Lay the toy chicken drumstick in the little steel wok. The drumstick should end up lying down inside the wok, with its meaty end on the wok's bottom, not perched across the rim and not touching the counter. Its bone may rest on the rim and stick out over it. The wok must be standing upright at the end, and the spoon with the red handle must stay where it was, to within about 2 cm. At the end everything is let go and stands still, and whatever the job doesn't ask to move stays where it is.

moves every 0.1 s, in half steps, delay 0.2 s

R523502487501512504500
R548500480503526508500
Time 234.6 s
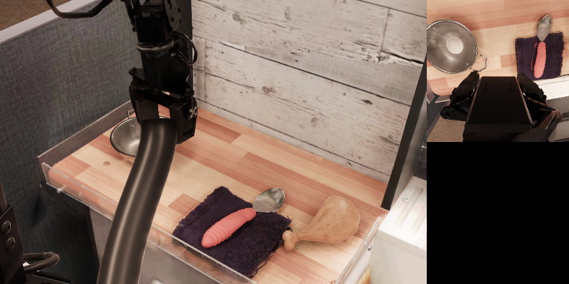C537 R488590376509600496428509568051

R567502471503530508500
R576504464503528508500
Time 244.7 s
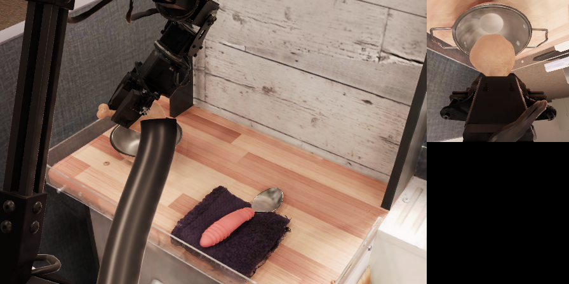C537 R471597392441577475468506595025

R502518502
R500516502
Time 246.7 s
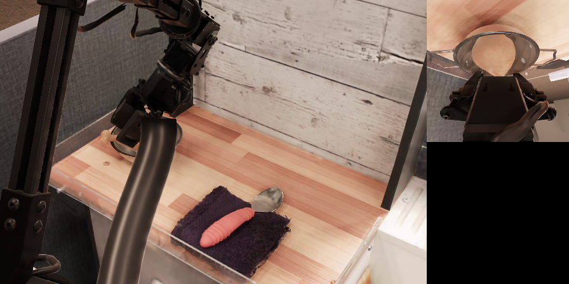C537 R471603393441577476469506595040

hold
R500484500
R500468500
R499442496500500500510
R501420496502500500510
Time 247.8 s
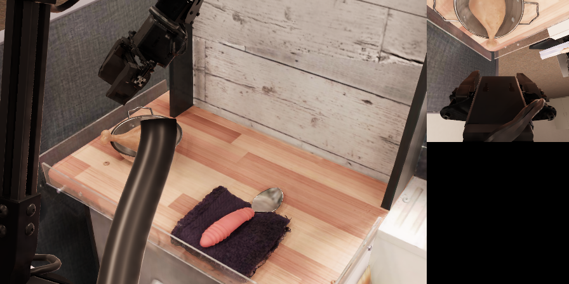C537 R470585390441577475466504594049

R502492500
R502492500
R504492499
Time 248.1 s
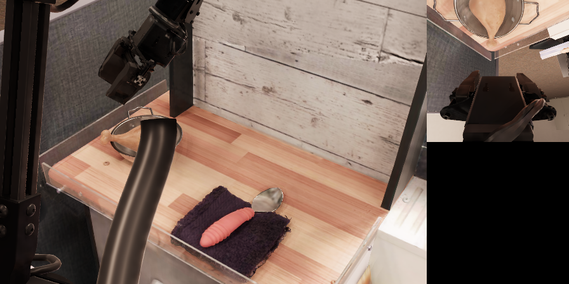C537 R470584390441577475467504594049

R502494500
hold
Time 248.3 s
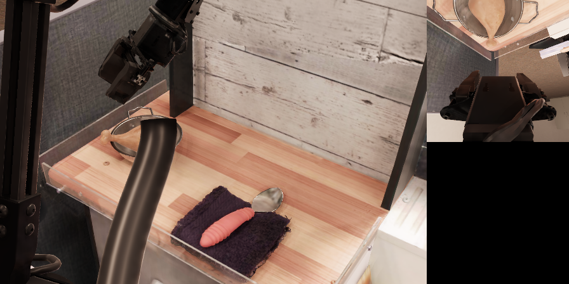C537 R470584390441577475467505594049

hold
hold
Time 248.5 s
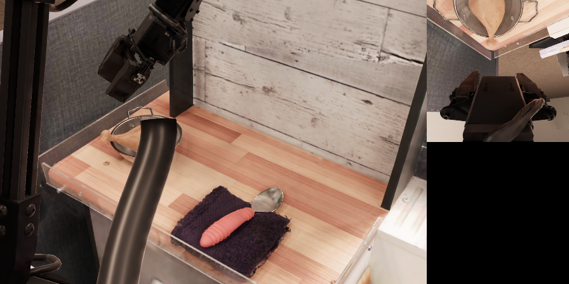C537 R470584390441577475467505594049

hold
hold
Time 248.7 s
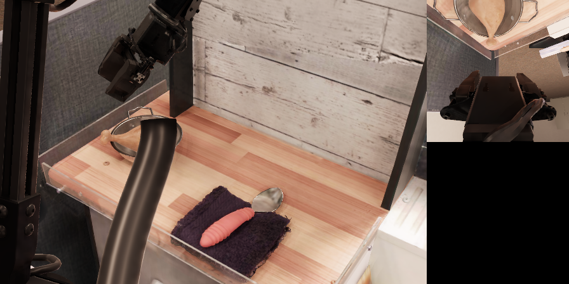C537 R470584390441577475467505594049

hold
hold
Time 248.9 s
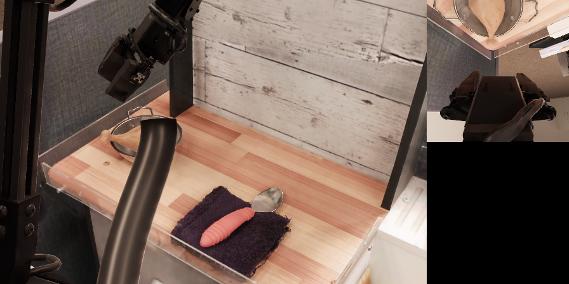C537 R470584390441577475467505594049

hold
hold
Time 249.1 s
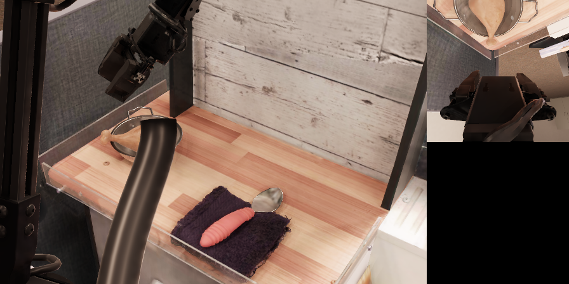C537 R470584390441577475467505594049

hold
hold
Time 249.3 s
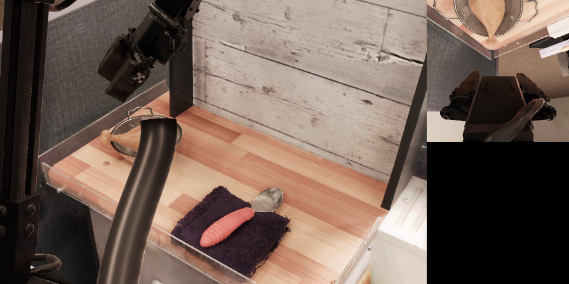C537 R470584390441577475467505594049

hold
hold
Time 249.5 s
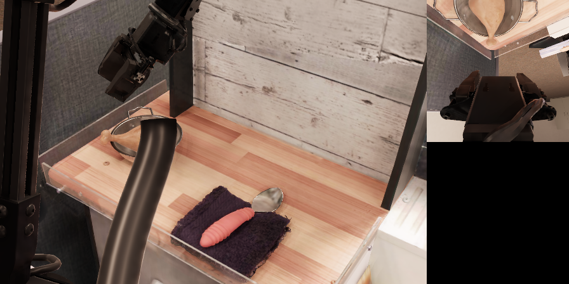C537 R470584390441577475467505594049

hold
